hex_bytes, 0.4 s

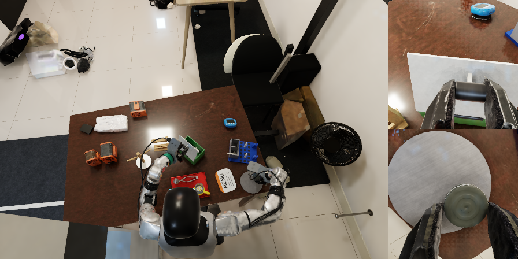R 320 1085 275, -28 94 17, 50 -1 87, 38. L -62 982 402, 62 41 67, 73 0 -68, 28. Camera 1135, -1 89 46, 100 1 0

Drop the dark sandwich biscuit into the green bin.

8388067617FB8067FF9A0800800800800800800B97
